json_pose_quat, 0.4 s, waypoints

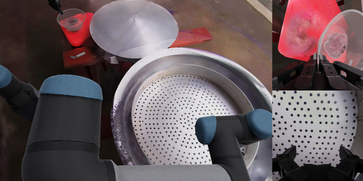R 567 -564 148, -1 0 -100, -13 -99 0, 84. L 490 667 105, 12 -44 -89, 23 -86 46, 3. Camera 228 -459 864, 31 37 -88, 77 -64 0
{"right": {"position": [0.567, -0.564, 0.148], "rotation": [0.000, -0.998, 0.067, 0.004], "gripper": 0.084}, "left": {"position": [0.490, 0.667, 0.105], "rotation": [0.233, 0.963, 0.129, 0.031], "gripper": 0.003}}

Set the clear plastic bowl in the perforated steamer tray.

{"right": {"position": [0.567, -0.566, 0.149], "rotation": [-0.001, -0.998, 0.068, 0.002], "gripper": 0.085}, "left": {"position": [0.496, 0.602, 0.184], "gripper": 0.000}}
